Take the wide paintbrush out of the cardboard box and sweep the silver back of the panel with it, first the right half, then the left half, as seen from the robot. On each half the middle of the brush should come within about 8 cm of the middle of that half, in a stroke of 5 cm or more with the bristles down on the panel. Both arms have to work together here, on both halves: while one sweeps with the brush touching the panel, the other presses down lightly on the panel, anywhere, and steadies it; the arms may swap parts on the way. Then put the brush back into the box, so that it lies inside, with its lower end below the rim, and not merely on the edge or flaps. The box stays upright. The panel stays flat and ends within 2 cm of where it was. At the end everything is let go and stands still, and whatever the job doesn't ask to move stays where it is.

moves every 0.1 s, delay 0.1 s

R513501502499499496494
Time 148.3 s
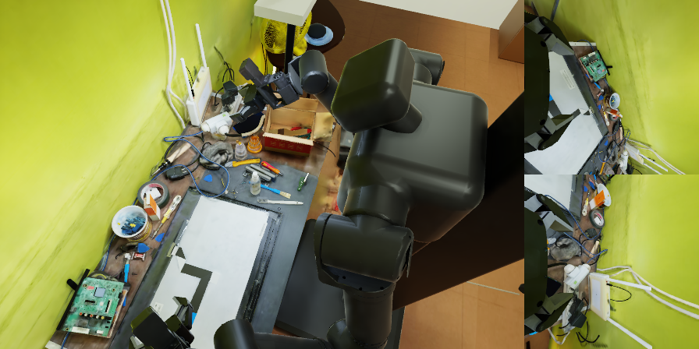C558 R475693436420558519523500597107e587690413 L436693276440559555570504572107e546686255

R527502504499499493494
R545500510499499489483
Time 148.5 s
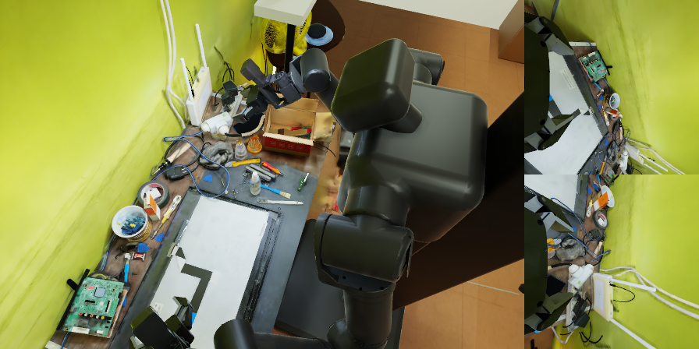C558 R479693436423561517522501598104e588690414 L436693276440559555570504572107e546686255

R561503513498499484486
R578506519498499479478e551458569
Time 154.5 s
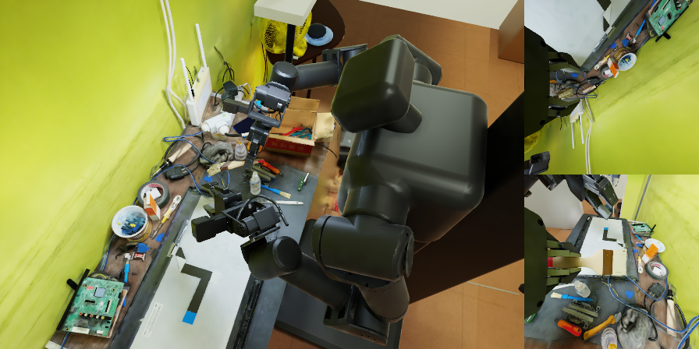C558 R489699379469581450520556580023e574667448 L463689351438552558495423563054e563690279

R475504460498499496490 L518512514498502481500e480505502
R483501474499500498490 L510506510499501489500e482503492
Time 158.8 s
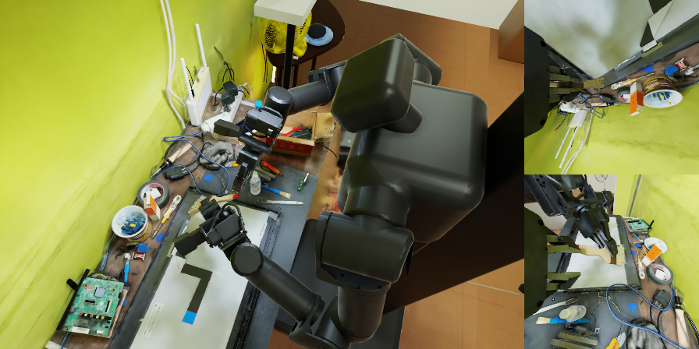C558 R484707366463584460530552580037e570675439 L456719358465563569455424546013e543691268

R532564473508517505476 L486528479514493481490
R532565473508517504484 L486526481514493481490
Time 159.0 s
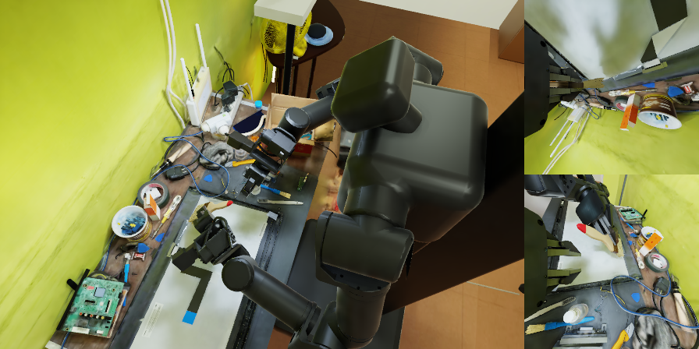C558 R487719363453584473538547579022e579681432 L454725354471560575441427535013e541690266

R528556477506514503482 L488522486511495486490
R523548482504510501489 L491519490507497491490e487497494
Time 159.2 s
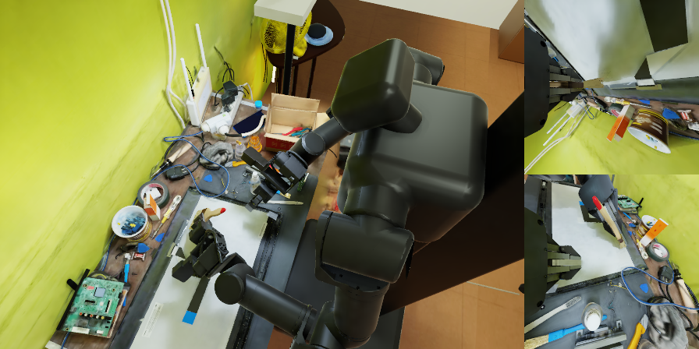C558 R492731359446583484546544577008e586686424 L452730351475556579431433526013e539690266

R513533491502505500500 L495515496503499496490e489497493
R507521495e510504487 L499514499
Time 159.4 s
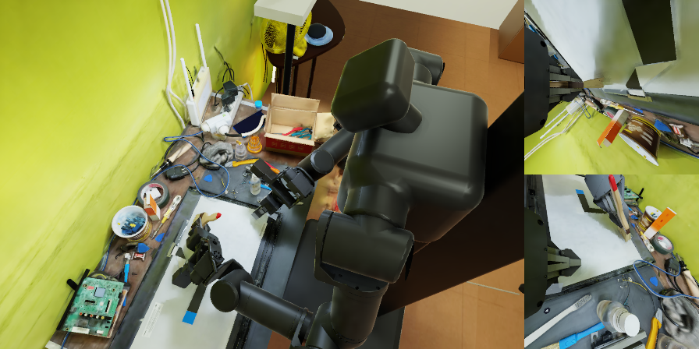C558 R496740356445583490550543575000e591688419 L450734349476554581426436522013e537690265

R501511500e506502492 L501508502
R501508500 L501507500
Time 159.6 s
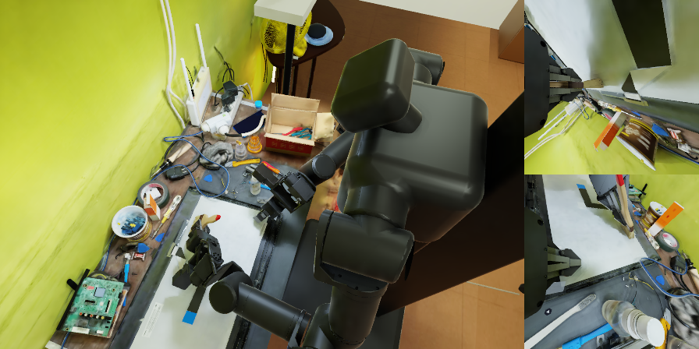C558 R496743355445583490550542575000e592689417 L450735349476554581427436521013e535690265

R500504500 L501506499
R501503501 L502506499
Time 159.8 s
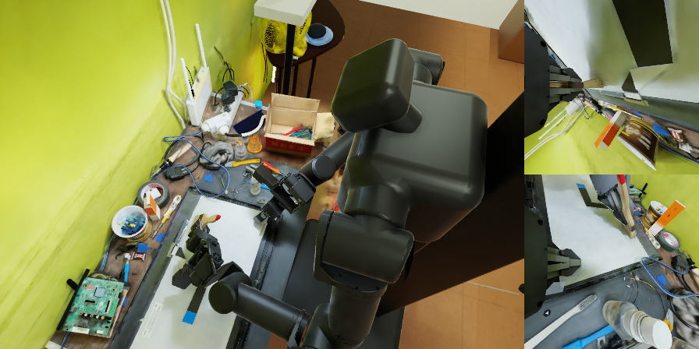C558 R496744355444583490550543575000e592689416 L449736349476553581427435521013e535690265

R502503501 L502506499
R502503501 L502506499
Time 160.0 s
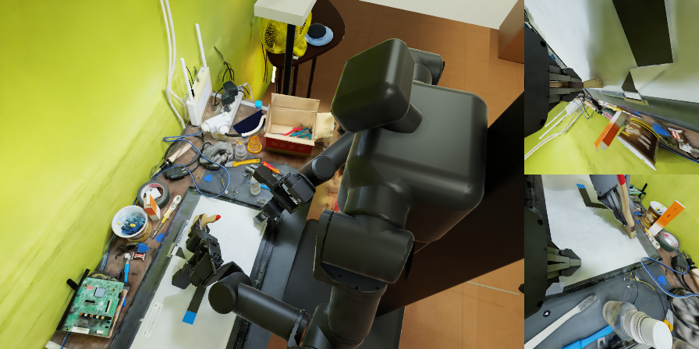C558 R496744355444582490550543575000e592689416 L449736349476553582427435521013e535690265

R502503501 L502506499
R502503501 L502506499
R502503501 L502506498
R502503501 L502506498
R502503501 L502506498
R501503501 L502505498
R501503501 L502505499
R502503501 L502505499
R502503501 L502505498
R502503501 L508504497
R502503501 L514503496
R502503501 L525503493
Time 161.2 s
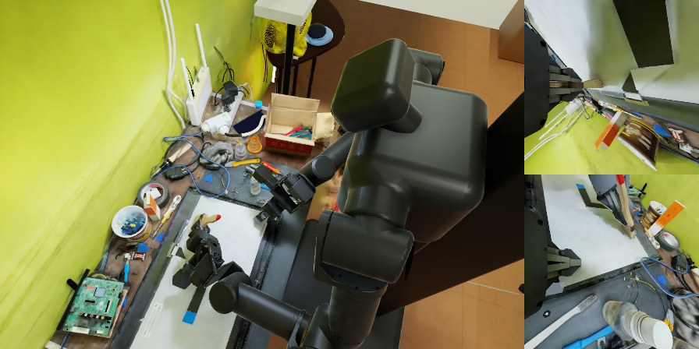C558 R496744355444582490550543575000e592689416 L450736349476553581427435521013e536689264

R502503501 L532503491
R502503501 L536504491
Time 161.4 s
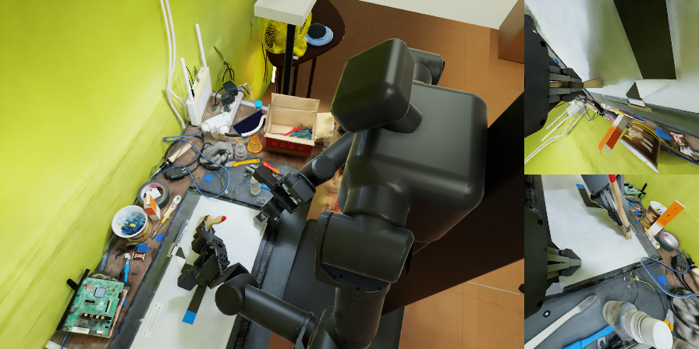C558 R496744355444582490550543575000e592689416 L455735348476553581427435521013e540689262

R502503501 L536504491
R502503501 L536504490
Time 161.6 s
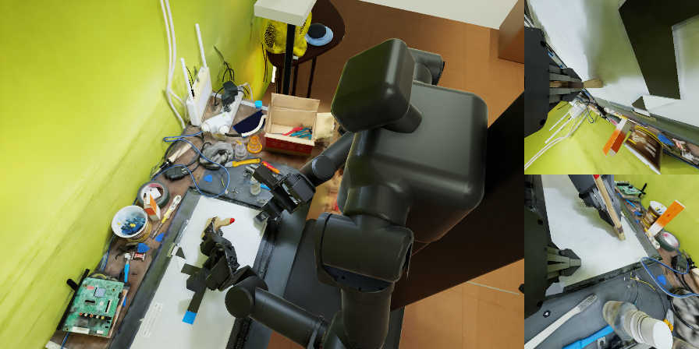C558 R496744355444582490550543575000e592689416 L462735346476553581427435521013e546688260

R502503501 L536503490e527488483
R502503501 L536503490e526486482
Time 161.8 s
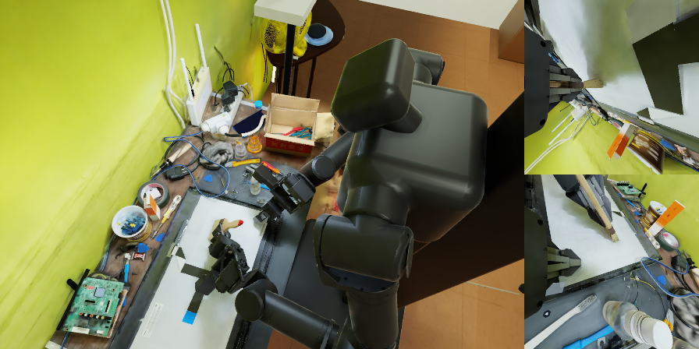C558 R496744355444582490550543575000e592689416 L468735344476553581427435521013e552686257

R502503501 L536503491
R502503501 L520489486499499499490
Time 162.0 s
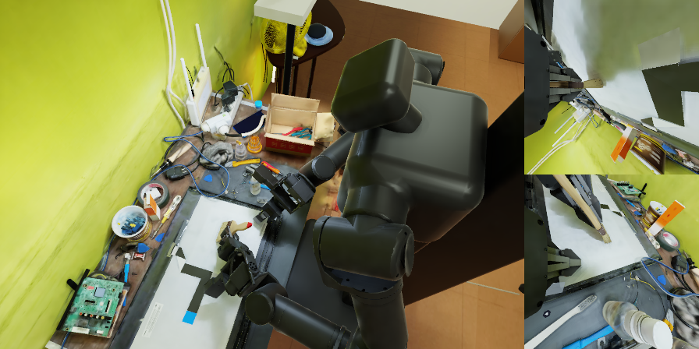C558 R496744355444582490550543575000e592689416 L475735342476553581427435521013e557684254

R502503501 L504475480
R502503501 L481475466500493501490
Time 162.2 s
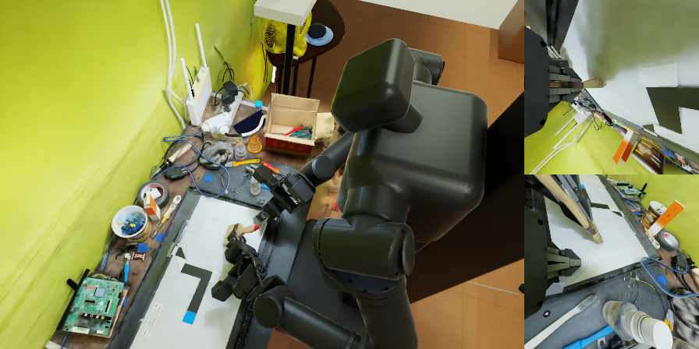C558 R496744355444582490550543575000e592689416 L478733339477555580426437522013e561681252

R502503501 L468485453500488502490
R502503501 L462494444500485501490
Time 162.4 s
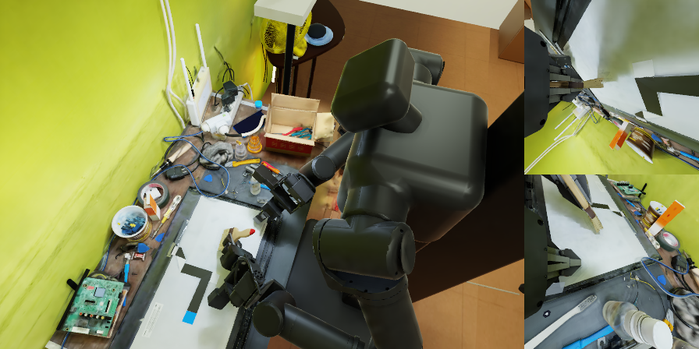C558 R496744355444582490550543575000e592689416 L474729332472554579425436517013e562679249

R502503501 L460497441500484501490
R502503501 L460497440500483501490
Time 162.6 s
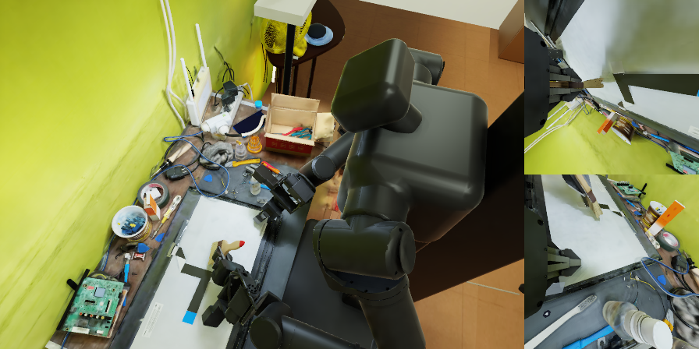C558 R496744355444582490550543575000e592689416 L466728321463554576424436509013e562678247

R502503501 L460497441500484500490
R502503501 L460496441500484500490
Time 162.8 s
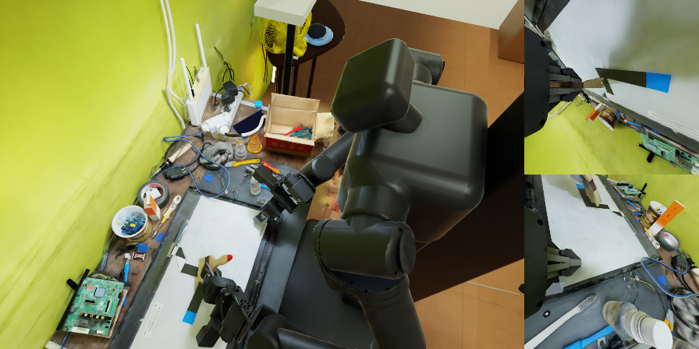C558 R496744355444582490550543575000e592689416 L458729309455554571423436500013e562677246

R502503501 L458495441500484501490
R502503501 L458495442500484502490
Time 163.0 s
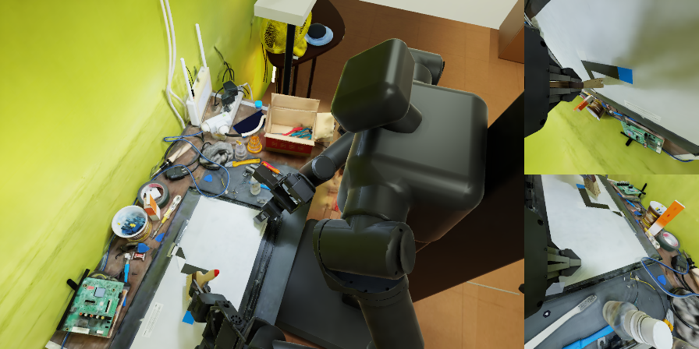C558 R496744355444582490550543575000e592689416 L450729297447555565423437491013e560677245

R502503501 L458494442500484502490
R502503501 L460495444500484501490
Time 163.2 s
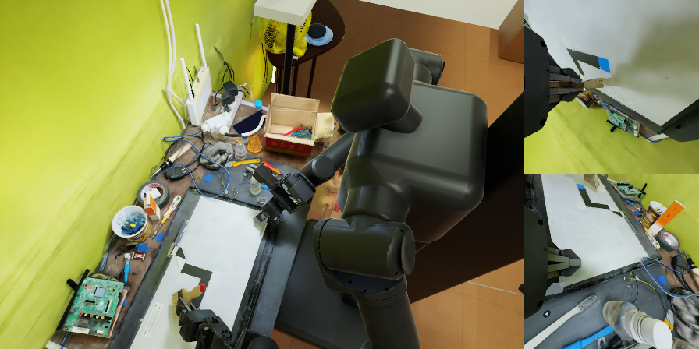C558 R496744355444582490550543575000e592689416 L442728285440555558425436482013e557678245

R502503501 L461497445500485501490
R502503501 L469505455500491501490
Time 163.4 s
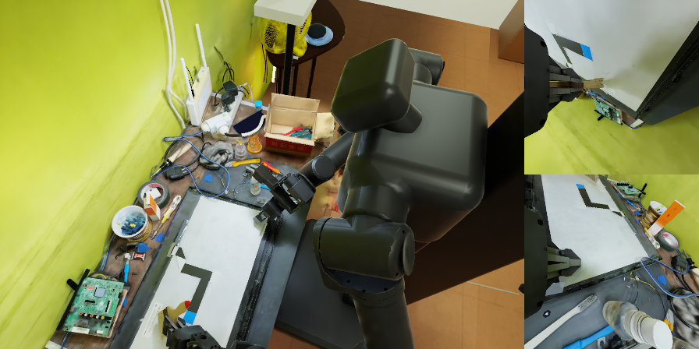C558 R496744355444582490550543575000e592689416 L434729274434555551427437474013e553678245

R502503501 L477512463500495501490
R502503501 L489515479
